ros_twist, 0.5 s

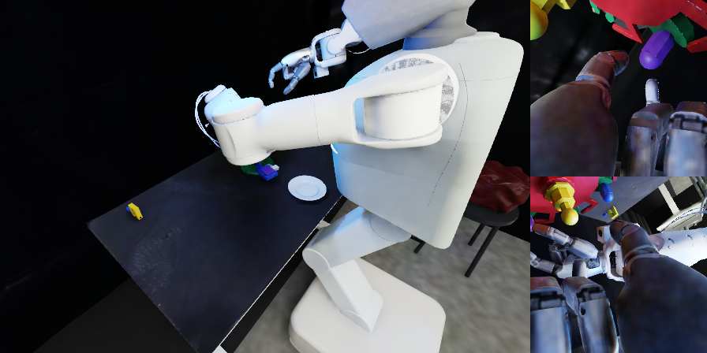R 448 -57 329, 11 52 -85, -99 -3 -15, 45, tips -51 -67 203, -49 -124 203, -26 -75 100, -5 -78 93, 13 -85 83. L 603 3 219, 0 -70 -72, 100 0 1, 32, tips -45 75 197, -44 115 197, -25 77 99, -4 79 94, 15 84 84. Camera -80 660 622, 51 -60 -62, -77 -64 0

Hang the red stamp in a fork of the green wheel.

right_twist: {linear: {x: 0.000, y: 0.000, z: 0.000}, angular: {x: 0.00, y: 0.00, z: 0.00}}
right_gripper: {position: 0.046}
right_thumb: {thumb_x: 0.000, thumb_y: 0.000, thumb_z: 0.000}
right_index: {index_x: 0.000, index_y: 0.000, index_z: 0.000}
right_middle: {middle_x: 0.000, middle_y: 0.000, middle_z: 0.000}
right_ring: {ring_x: 0.000, ring_y: 0.000, ring_z: 0.000}
right_little: {little_x: 0.000, little_y: 0.000, little_z: 0.000}
left_twist: {linear: {x: 0.001, y: -0.002, z: 0.013}, angular: {x: 0.00, y: 0.00, z: 0.00}}
left_gripper: {position: 0.034}
left_thumb: {thumb_x: 0.000, thumb_y: 0.000, thumb_z: 0.000}
left_index: {index_x: 0.000, index_y: 0.000, index_z: 0.000}
left_middle: {middle_x: 0.000, middle_y: 0.000, middle_z: 0.000}
left_ring: {ring_x: 0.000, ring_y: 0.000, ring_z: 0.000}
left_little: {little_x: 0.000, little_y: 0.000, little_z: 0.000}
